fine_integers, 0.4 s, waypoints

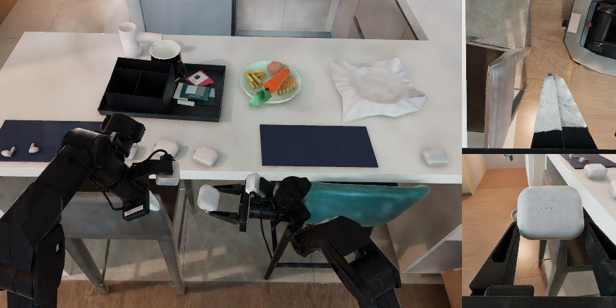R 407 60 46, 6 100 -2, 100 -6 1, 59. L 364 183 88, 10 -40 -91, -97 -23 0, 0. Camera 5 15 751, 61 2 -79, 6 -100 2
40735,6010,4631,-12606,-12006,-12584,5934,36450,18254,8780,22307,-17650,4763,0

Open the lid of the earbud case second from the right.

38607,11724,3180,-11003,-12231,-11559,1888,36443,18267,8767,22302,-17654,4785,0
